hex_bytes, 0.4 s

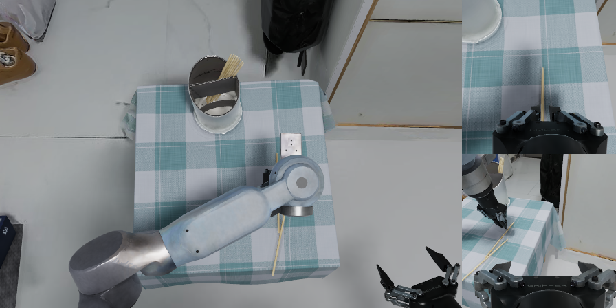R 331 957 142, -27 59 76, 94 1 33, 103. L 115 1091 341, 1 95 31, 100 0 -2, 15. Camera 1129, 0 94 35, 100 0 0

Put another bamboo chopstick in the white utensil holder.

8008008008008008000007F780881C7EE7887F2DBA
